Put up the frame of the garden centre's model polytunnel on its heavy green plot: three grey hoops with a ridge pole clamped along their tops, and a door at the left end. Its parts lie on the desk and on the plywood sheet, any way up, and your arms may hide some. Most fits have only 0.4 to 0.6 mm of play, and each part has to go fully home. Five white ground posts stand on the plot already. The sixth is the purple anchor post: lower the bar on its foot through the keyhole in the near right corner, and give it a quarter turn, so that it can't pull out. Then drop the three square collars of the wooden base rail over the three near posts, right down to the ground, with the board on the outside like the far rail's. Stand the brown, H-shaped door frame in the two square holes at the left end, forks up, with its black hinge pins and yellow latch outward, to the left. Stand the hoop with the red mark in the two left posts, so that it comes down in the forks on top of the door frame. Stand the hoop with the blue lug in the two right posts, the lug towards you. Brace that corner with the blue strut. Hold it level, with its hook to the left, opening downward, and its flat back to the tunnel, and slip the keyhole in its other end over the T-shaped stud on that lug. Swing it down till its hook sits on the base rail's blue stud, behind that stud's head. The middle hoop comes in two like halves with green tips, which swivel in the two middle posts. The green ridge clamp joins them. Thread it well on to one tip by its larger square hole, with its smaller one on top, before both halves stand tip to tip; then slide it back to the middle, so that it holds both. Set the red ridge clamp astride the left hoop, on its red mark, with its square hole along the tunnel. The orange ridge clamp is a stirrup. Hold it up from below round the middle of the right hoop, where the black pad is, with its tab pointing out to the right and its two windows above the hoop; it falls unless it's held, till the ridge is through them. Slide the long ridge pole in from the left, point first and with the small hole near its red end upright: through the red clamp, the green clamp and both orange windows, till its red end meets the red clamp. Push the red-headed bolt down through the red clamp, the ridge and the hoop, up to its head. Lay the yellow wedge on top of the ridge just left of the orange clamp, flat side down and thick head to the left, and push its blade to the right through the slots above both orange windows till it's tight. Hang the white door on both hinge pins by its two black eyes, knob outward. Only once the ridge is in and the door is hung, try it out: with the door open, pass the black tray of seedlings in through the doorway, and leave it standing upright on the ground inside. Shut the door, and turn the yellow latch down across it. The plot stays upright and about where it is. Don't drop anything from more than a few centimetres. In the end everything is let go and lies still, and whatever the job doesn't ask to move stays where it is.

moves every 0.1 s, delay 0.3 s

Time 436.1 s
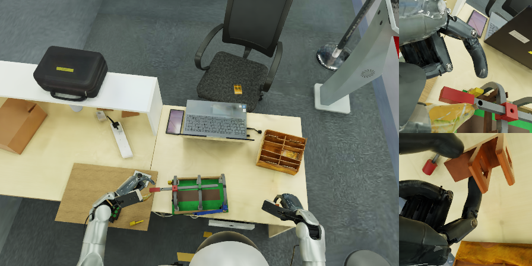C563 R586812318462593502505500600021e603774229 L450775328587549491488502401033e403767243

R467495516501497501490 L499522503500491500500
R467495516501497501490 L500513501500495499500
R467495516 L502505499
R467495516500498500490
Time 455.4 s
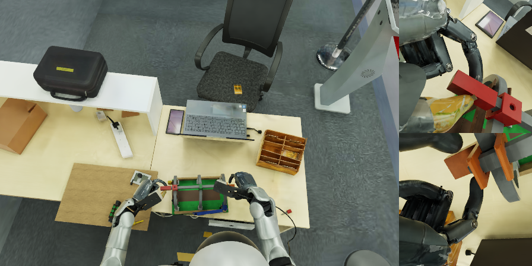C563 R536794336462592502495496600029e573775252 L464788333586550508508503400015e418773240

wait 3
L502500500
L504500500
L505500500
L505500500
L504500500
L503500500
hold
hold
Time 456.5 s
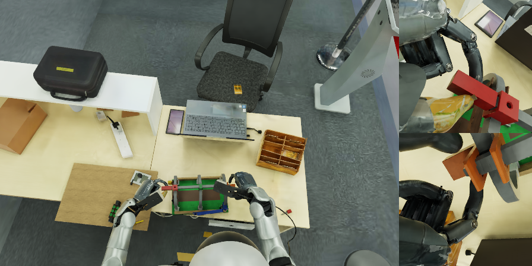C563 R536794336462592502495496600029e573775252 L465788333586550509508503400015e419773240

hold
hold
hold
L502500499
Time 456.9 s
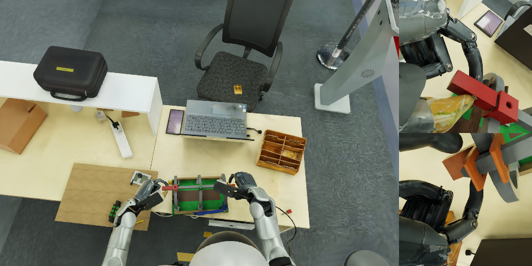C563 R536794336462592502495496600029e573775252 L466788333586550509508503400015e419773240

L503500499
L502500500
L502501500
L502501499
L500500500
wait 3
